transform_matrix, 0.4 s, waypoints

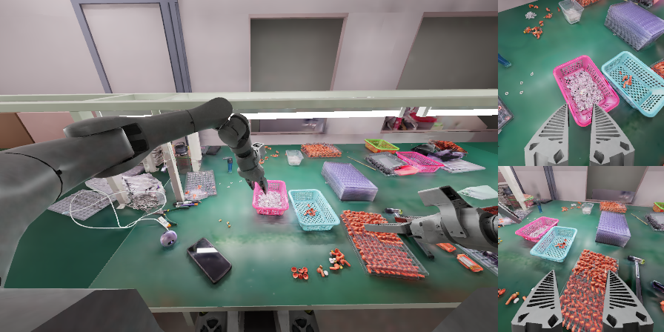R 166 -420 131, 71 18 -68, 25 -97 0, 118. L 371 -18 127, 34 -25 -90, -57 -82 1, 56. Base. Camera -242 24 570, 88 0 -47, 0 -100 -1
right matrix: 0.659 0.254 0.708 0.166 0.174 -0.967 0.185 -0.420 0.732 0.002 -0.681 0.131; gripper: 0.118
left matrix: 0.746 -0.572 0.342 0.371 -0.512 -0.820 -0.254 -0.018 0.425 0.014 -0.905 0.127; gripper: 0.056
base: 0.000 0.000 0.000

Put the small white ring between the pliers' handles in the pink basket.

right matrix: 0.660 0.254 0.707 0.166 0.174 -0.967 0.185 -0.420 0.731 0.001 -0.683 0.131
left matrix: 0.756 -0.577 0.310 0.352 -0.537 -0.817 -0.211 0.006 0.375 -0.007 -0.927 0.149; gripper: 0.060
